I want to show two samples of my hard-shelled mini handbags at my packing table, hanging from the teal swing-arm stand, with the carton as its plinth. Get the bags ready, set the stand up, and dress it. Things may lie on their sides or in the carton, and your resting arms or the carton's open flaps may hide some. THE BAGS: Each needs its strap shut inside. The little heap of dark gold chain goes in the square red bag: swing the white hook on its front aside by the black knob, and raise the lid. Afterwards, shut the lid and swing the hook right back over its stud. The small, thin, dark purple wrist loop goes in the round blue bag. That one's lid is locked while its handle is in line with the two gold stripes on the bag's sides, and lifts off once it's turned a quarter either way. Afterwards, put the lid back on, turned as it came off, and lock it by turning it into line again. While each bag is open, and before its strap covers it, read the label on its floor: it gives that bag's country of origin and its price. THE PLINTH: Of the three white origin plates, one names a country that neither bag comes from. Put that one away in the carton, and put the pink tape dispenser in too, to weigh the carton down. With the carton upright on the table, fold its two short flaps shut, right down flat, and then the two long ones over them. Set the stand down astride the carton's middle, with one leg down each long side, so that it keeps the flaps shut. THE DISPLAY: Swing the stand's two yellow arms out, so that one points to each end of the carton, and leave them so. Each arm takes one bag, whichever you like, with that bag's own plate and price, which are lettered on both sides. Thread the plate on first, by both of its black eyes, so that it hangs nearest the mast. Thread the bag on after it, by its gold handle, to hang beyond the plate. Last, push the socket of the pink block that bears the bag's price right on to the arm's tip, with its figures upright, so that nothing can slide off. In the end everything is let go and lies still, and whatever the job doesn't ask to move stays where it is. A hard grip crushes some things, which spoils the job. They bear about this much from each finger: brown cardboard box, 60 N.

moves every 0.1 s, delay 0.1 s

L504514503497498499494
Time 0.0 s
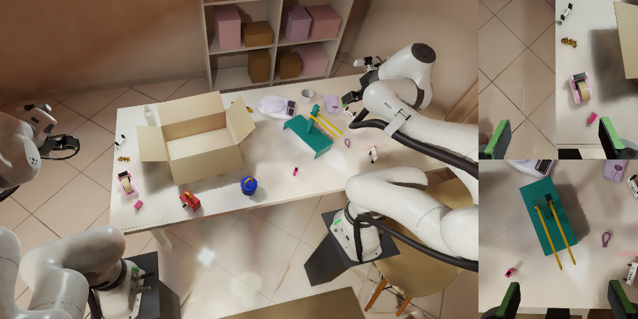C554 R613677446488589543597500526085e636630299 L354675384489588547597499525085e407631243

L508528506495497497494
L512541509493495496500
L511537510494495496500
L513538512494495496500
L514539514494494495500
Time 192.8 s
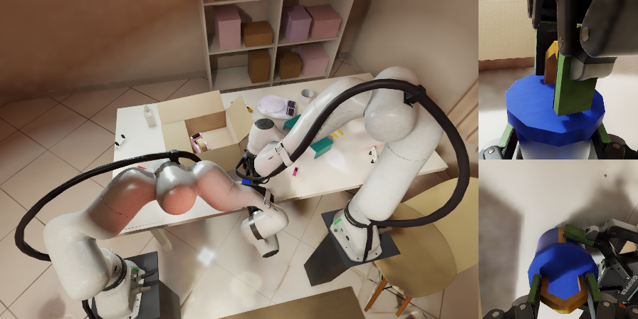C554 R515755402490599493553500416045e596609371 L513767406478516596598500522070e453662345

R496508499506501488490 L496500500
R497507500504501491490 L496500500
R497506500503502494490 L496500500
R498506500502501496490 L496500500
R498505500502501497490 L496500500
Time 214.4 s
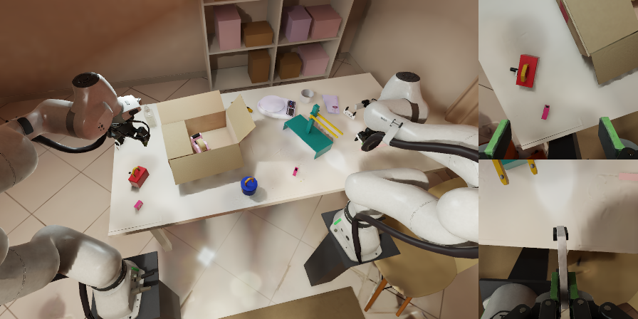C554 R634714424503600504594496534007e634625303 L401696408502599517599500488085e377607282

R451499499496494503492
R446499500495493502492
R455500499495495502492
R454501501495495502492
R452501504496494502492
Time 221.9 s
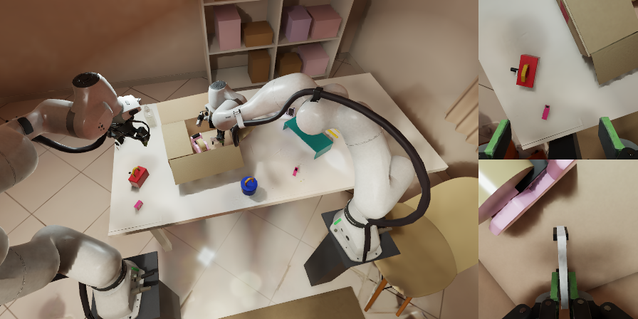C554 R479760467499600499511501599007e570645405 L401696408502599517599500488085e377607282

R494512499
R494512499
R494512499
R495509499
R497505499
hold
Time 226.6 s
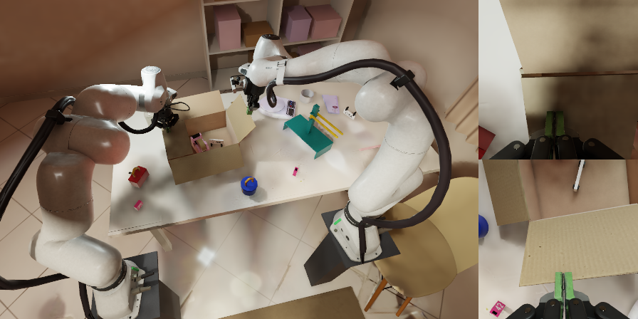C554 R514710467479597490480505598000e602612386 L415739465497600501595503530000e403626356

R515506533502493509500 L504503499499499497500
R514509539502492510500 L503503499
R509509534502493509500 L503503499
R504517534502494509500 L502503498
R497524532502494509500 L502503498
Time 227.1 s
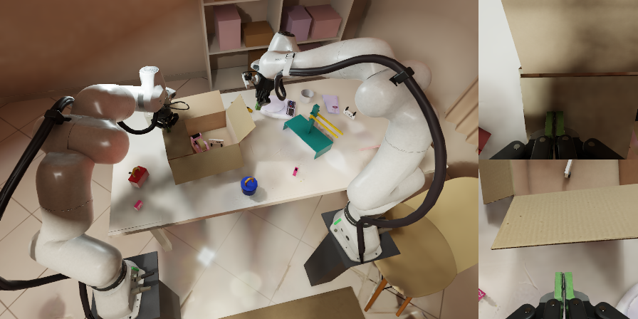C554 R523712477474596489473504596000e604612389 L415740465500600500595500532000e403626356

R489528524502496508500 L502503498
R485530518502497506500 L502503498
R481529513502498505500 L502503498
R479527509502498504500 L502503498
R474522506502499504500 L501503498
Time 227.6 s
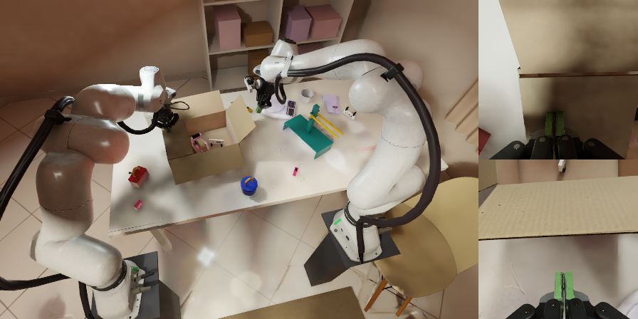C554 R524722481471595488470503595000e603615395 L415740465500600500595500532000e403626356

R470517504502499504500 L501503498
R462502501503499503500 L501503498
R456488500503500502500 L501503498
R462485502503501502500 L501503498
R461481501504501498500 L501503498
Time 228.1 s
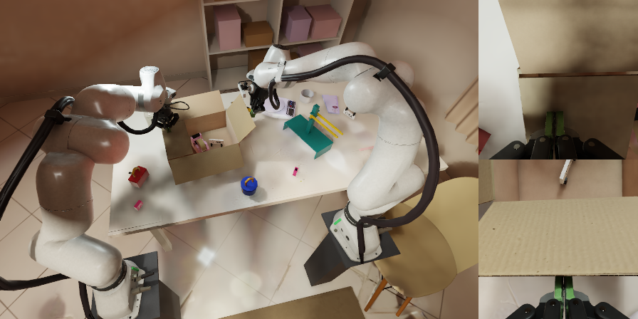C554 R515725478470595488468502595000e600618397 L415740465500600500595500532000e403626356

R462480500504500494500 L501503498
R469485501503500494500 L501503498
R464486498503500493500 L501503498
R460488498504501491500 L501503498
R467492501503501492500 L501503498
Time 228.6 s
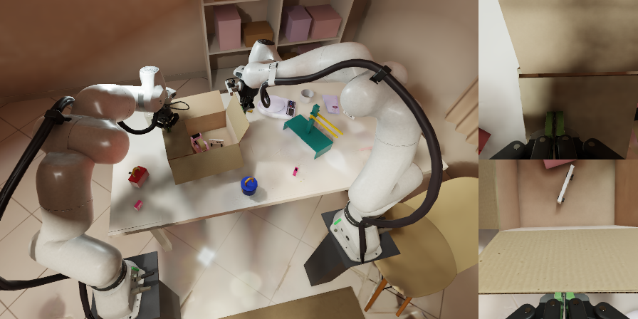C554 R504718475477597492468500595000e596618396 L415740465500600500595500532000e403626356

R461495499503500491500 L501503498
R458498498503500490500 L501503498
R465500502503500492500 L501503498
R459506500503501494500 L501503498
R456511499503501494500 L501503498
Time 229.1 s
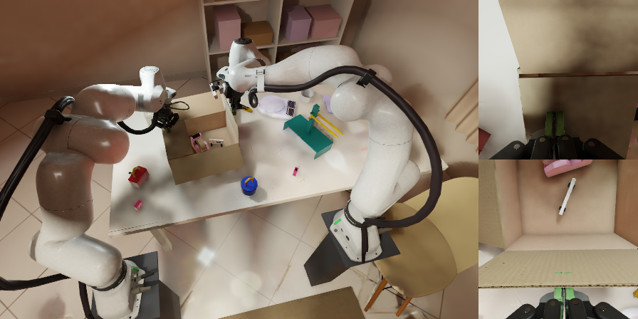C554 R493716471488599495468501595000e589622396 L415740465500600500595500532000e403626356

R464510502502501496500 L501503498
R461517500502500497500 L501503498
R460522500501500498500 L501503498
R468519502 L501503498
R467526501501500498500 L501503498
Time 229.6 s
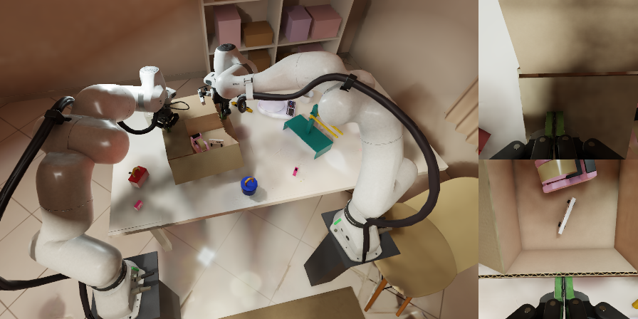C554 R482720468493600497468501595000e581628399 L415740465500600500595500532000e403626356

R469529501 L501503498
R473526502 L501503498
R476527503 L501503498
R480525505 L501503498
R482523506502500500500 L501503498
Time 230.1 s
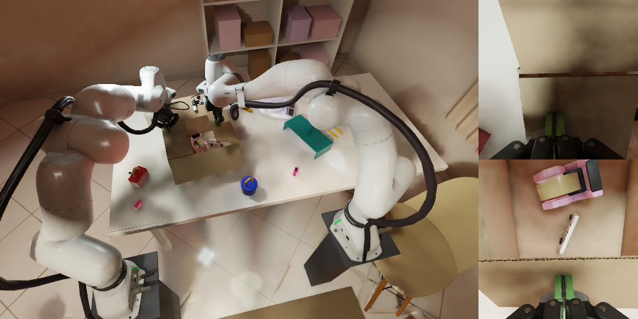C554 R475729466495600496468502595000e575635401 L415740465500600500595500532000e403626356

R483520506 L501503498
R483518506503500501500 L501503498
R484516507503500501500 L501503498
R485514507503500502500 L501503498
R485514507503500502500 L501503498
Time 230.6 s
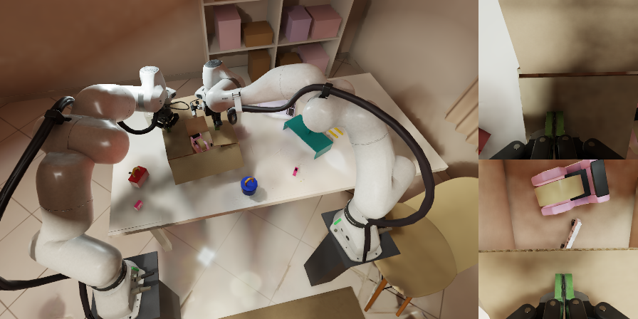C554 R474736465497600495468503595000e572639402 L415740465500600500595500532000e403626356

R486514507503500502500 L501503498
R486514507503500502500 L501503498
R486511507503500502500 L501503498
R487508507503500502500 L501503498
R487505507503500502500 L501503498
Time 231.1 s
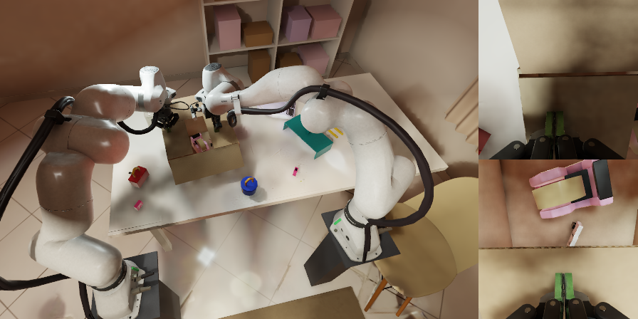C554 R474739465497600495468504595000e571640403 L415740465500600500595500532000e403626356

R487504507504500502500 L501503498
R487504507504500502500 L501503498
R487504507503500502500 L501503498
R489504506502500502500 L501503498
R492504505 L501503498
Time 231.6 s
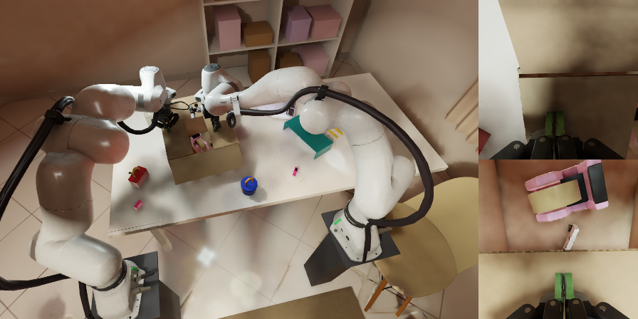C554 R472739466496600497468502595000e571641403 L415740465500600500595500532000e403626356

R496504503 L501503498
R498504502 L501503498
R500504501 L501503498
R500504501 L501503498
R500504500 L501503498
R500504500 L501503498
R500504500 L501503498
R500504500 L501503498
R500504500 L501503498
R500504500 L501503498
R500504500 L501503498
R506489505499500502500 L501503498
R513474510498500503500 L501503498
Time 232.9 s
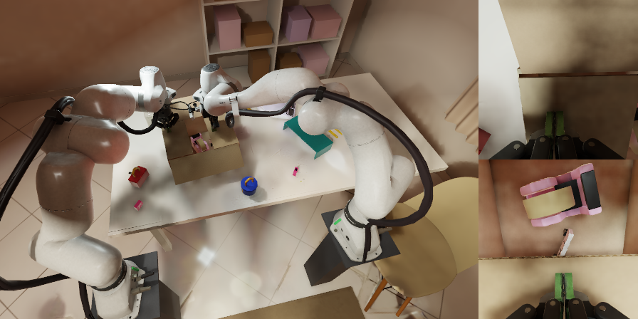C554 R470739467495600498468500595000e570642403 L415740465500600500595500532000e403626356

R524474518496500506500 L501503498
R535475523494499508500 L501503498
R543479524491498511500 L501503498
R536484512492498509500 L501503498
R539486499491497510500 L501503498
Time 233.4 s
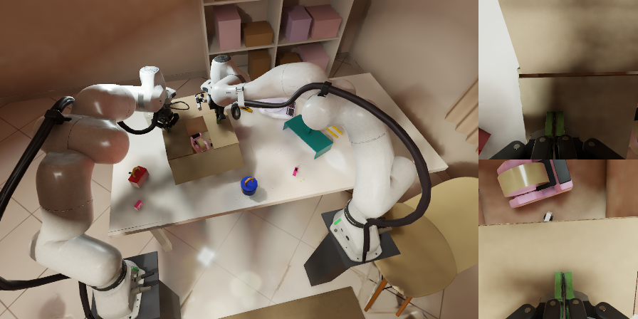C554 R477736478488599496470500596000e575640406 L415740465500600500595500532000e403626356

R541486488491497511500 L501503498
R547485483490496513500 L501503498
R553483475490497513500 L501503498
R557483467491497513500 L501503498
R556483459491497512500 L501503498
